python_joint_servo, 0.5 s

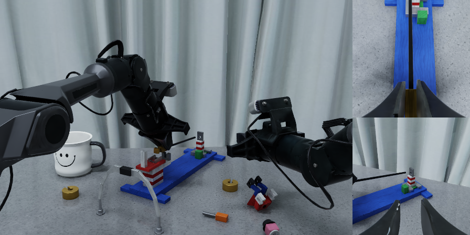R joints 19 90 -43 -3 -38 0, 432 -134 130, 93 35 -12, 36 -93 3, 20. L joints -25 125 -125 -6 58 9, 511 31 90, 49 -32 -81, -54 -84 0, 12. Camera -287 31 369, 96 -3 -27, -3 -100 0
right.servo_j([0.331, 1.574, -0.744, -0.047, -0.656, 0.006])
right.gripper.move(0.020)
left.servo_j([-0.437, 2.186, -2.176, -0.108, 1.012, 0.158])
left.gripper.move(0.012)

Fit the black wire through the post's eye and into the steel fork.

right.gripper.move(0.019)
left.servo_j([-0.447, 2.174, -2.152, -0.111, 0.986, 0.169])
left.gripper.move(0.000)
